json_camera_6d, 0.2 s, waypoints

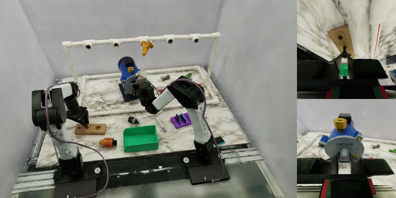R -73 -85 1124, -33 -67 67, 94 -24 23, 28. L -350 131 1035, 0 71 70, 26 -68 69, 18. Camera 886, 0 -72 -70
{"right": {"position": [-0.073, -0.085, 1.124], "rotation": [-0.010, -0.706, -0.708, 0.944, -0.240, 0.225], "gripper": 0.028}, "left": {"position": [-0.350, 0.131, 1.035], "rotation": [-0.965, -0.181, 0.190, 0.263, -0.676, 0.688], "gripper": 0.018}}

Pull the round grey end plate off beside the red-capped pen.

{"right": {"position": [-0.073, -0.085, 1.125], "rotation": [-0.009, -0.704, -0.710, 0.943, -0.242, 0.229], "gripper": 0.000}, "left": {"position": [-0.350, 0.131, 1.034], "rotation": [-0.965, -0.180, 0.192, 0.263, -0.672, 0.692], "gripper": 0.000}}
